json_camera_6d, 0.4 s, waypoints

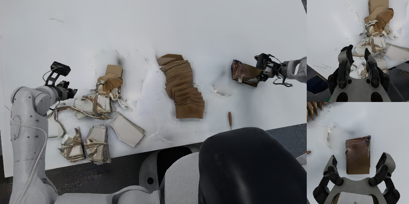R 495 -165 1039, -66 -12 74, 35 -92 17, 121. L -368 -56 914, 14 -21 97, 94 33 -7, 32. Camera 1072, 0 -19 -98
{"right": {"position": [0.495, -0.165, 1.039], "rotation": [-0.663, -0.366, -0.653, 0.346, -0.923, 0.167], "gripper": 0.121}, "left": {"position": [-0.368, -0.056, 0.914], "rotation": [0.303, -0.920, -0.249, 0.942, 0.328, -0.067], "gripper": 0.032}}

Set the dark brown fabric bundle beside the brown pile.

{"right": {"position": [0.495, -0.154, 1.082], "rotation": [-0.666, -0.373, -0.647, 0.344, -0.922, 0.177], "gripper": 0.121}, "left": {"position": [-0.368, -0.056, 0.914], "rotation": [0.303, -0.920, -0.250, 0.942, 0.329, -0.068], "gripper": 0.032}}
